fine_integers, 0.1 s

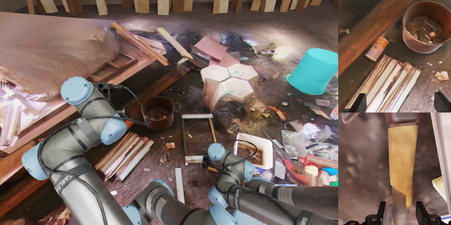R 262 -253 21, 5 -35 -93, 93 -33 18, 43. L 371 299 400, 44 -1 -90, 1 -100 1, 87. Camera -70 53 946, 65 1 -76, 0 -100 -2
26214,-25262,2139,23131,15883,-2241,4270,37103,29916,39994,30491,265,7080,8750

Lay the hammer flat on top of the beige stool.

26230,-25281,2445,23162,15903,-2233,255,37103,29916,39994,30491,265,7080,8751
